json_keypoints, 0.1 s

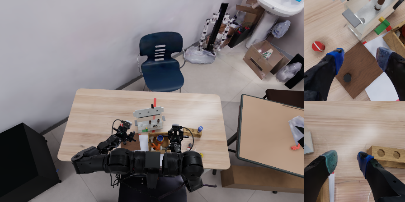R 304 -135 131, 83 -10 -56, -4 -99 11, 28. L 266 166 165, 62 -33 -71, -46 -89 1, 45. Camera -176 15 1324, 50 2 -86, 4 -100 1
{"right": {"points": [204.5, -123.6, 197.3, 304.6, -111.1, 127.9, 302.6, -159.2, 133.2]}, "left": {"points": [191.3, 205.6, 250.0, 251.3, 137.3, 165.1, 281.2, 195.4, 164.6]}}

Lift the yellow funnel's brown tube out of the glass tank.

{"right": {"points": [222.2, -102.5, 216.5, 313.8, -82.3, 137.8, 316.1, -131.1, 143.2]}, "left": {"points": [191.4, 205.6, 250.0, 251.0, 136.6, 165.2, 281.5, 195.8, 164.6]}}
